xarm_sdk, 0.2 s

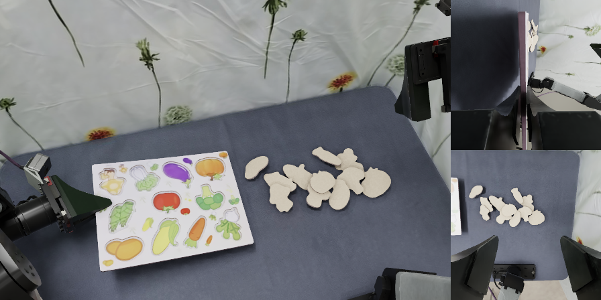R 249 -315 341, 66 0 -75, 0 -100 0, 86. L 325 231 97, 34 -91 -25, 1 -26 97, 7. Camera -11 74 805, 48 -13 -87, -27 -96 0
right.set_servo_cartesian([249.1, -315.1, 341.3, -179.9, -41.0, -0.1])
right.set_gripper_position(840)
left.set_servo_cartesian([324.9, 230.5, 97.5, 104.6, -4.4, 19.1])
left.set_gripper_position(64)

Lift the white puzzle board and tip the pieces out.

right.set_servo_cartesian([248.8, -314.9, 341.2, -179.9, -41.0, -0.1])
right.set_gripper_position(846)
left.set_servo_cartesian([326.0, 235.4, 75.5, 104.8, -5.7, 18.9])
left.set_gripper_position(0)
